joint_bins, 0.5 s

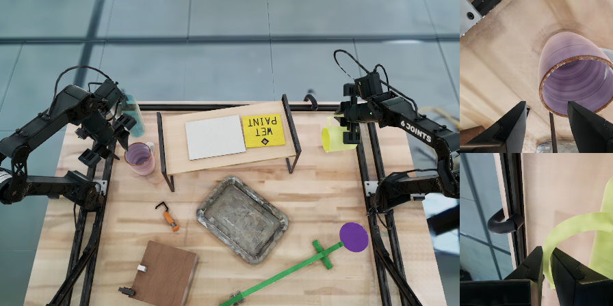R joints -69 72 40 -27 -9 107, 277 -332 111, 43 33 -84, -89 0 -45, 6. L joints 60 68 53 -79 14 -84, 119 345 150, -18 -19 -96, 82 -57 -4, 31. Camera -312 4 1072, 43 1 -91, 1 -100 -1

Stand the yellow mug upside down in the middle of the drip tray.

145 117 123 127 131 122 0 128 128 128 128 128 128 104
